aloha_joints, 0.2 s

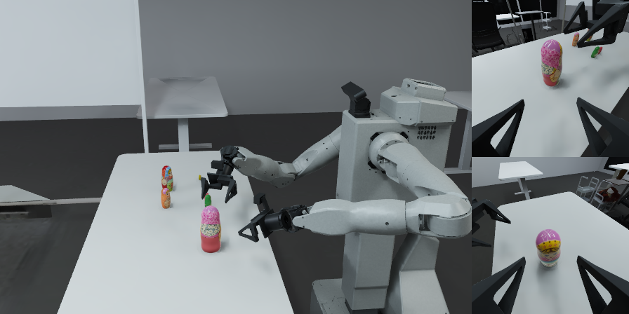R joints -53 -9 42 84 -23 -54 34, 688 195 178, 33 81 -49, 93 -37 1, 89. L joints 74 91 -85 -116 81 15 10, 580 351 136, 75 -52 -42, -57 -82 -1, 89. Torso joints -520. Base. Camera 737 1763 911, -8 -94 -34, -100 8 0
[1.291, 1.584, -1.479, -2.019, 1.406, 0.254, 0.171, 0.99, -0.921, -0.150, 0.727, 1.472, -0.409, -0.945, 0.600, 0.99, -0.520, 0.000, 0.000, 0.000]

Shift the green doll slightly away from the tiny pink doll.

[1.291, 1.584, -1.479, -2.019, 1.406, 0.254, 0.171, 1.00, -0.921, -0.150, 0.726, 1.473, -0.410, -0.949, 0.599, 1.00, -0.520, 0.000, 0.000, 0.000]
